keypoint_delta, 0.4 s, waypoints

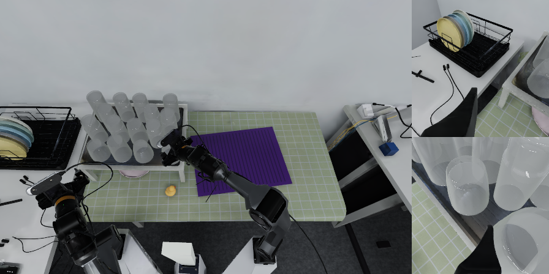R -127 822 444, -55 67 49, 67 0 74, 70. L -457 743 278, -53 46 71, 80 0 60, 91. Camera 1084, 2 86 52, 100 -2 0

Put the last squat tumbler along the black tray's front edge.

R490501509514500516489500486 L500500500
